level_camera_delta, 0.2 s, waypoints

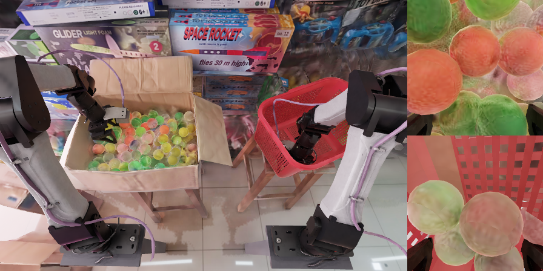R 332 719 279, -15 94 -31, 93 24 28, 75. L -334 594 377, 23 97 -9, 19 -14 -97, 77. Camera 1421, -1 85 52, 100 1 0

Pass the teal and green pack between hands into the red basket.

R500502506504501498499 L501505498500498500499
